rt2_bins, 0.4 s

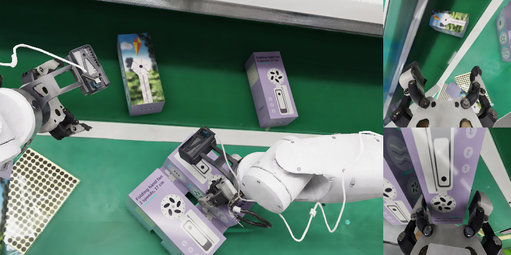R 294 -25 109, 13 11 -99, 72 -70 2, 105. L 420 281 209, 56 -35 -75, -78 -54 -32, 110. Camera 135 211 849, 35 -22 -91, -1 -97 23

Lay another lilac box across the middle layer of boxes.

0 138 118 155 126 130 117 29 128 128 128 128 128 128 22
